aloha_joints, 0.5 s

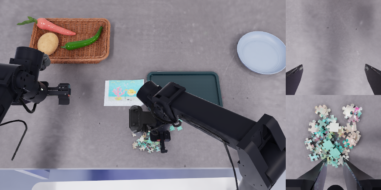R joints 42 105 72 -57 -9 -49, 222 -64 39, -13 12 -99, 99 3 -12, 22. L joints -7 86 73 -62 -2 -7, 312 264 139, 24 0 -97, -1 -100 0, 87. Camera -4 -3 848, 41 -2 -91, -3 -100 1
[-0.121, 1.504, 1.272, -1.088, -0.042, -0.130, 0.99, 0.742, 1.825, 1.258, -0.999, -0.157, -0.856, 0.25]

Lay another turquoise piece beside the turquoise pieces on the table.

[-0.121, 1.504, 1.272, -1.088, -0.042, -0.130, 1.00, 0.748, 1.849, 1.231, -0.949, -0.163, -0.850, 0.25]
